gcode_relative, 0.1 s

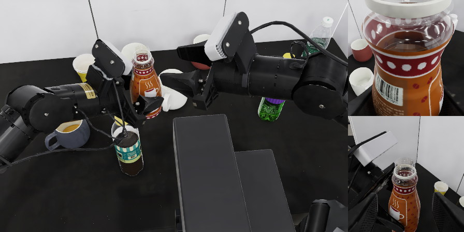R 192 -22 442, 52 81 -28, 84 -54 0, 56. L 225 30 344, 45 -74 -50, -86 -52 0, 57. Camera -189 34 852, 57 -8 -82, -13 -99 0

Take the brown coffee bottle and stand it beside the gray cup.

T1 G91 G1 X-3.9 Y-5.6 Z3.1 A0.0 B0.0 C0.0 S56.4
T2 G91 G1 X0.0 Y0.0 Z0.0 A0.0 B0.0 C0.0 S16.5
